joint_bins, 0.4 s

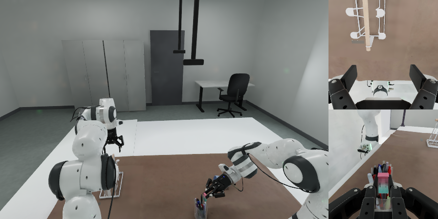R joints -8 -8 16 -146 70 98 -142, 320 -120 151, -35 87 -35, 93 37 0, 21. L joints -4 -2 3 -93 -2 84 0, 513 436 337, -15 -3 -99, 5 -100 3, 88. Camera -411 180 976, 93 -7 -36, -7 -100 0

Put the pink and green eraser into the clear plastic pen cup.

130 131 131 127 132 133 125 1 128 128 128 128 128 128 128 254
